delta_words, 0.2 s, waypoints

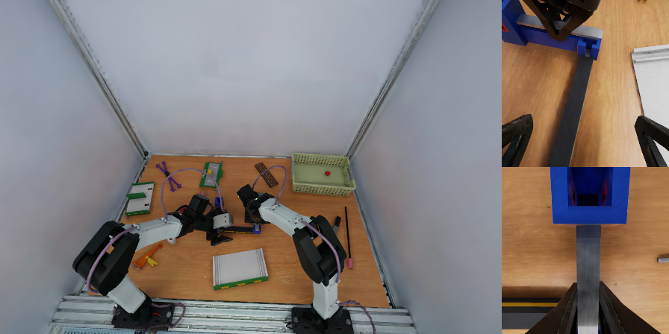R 31 844 401, 3 96 29, 100 -1 -6, 16. L -90 832 349, 74 66 11, 13 1 -99, 92. Camera 895, 0 77 63, 100 0 0

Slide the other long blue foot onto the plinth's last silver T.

R down 12 away 1 tipaway 0 close 16 L tipaway 0 open 1
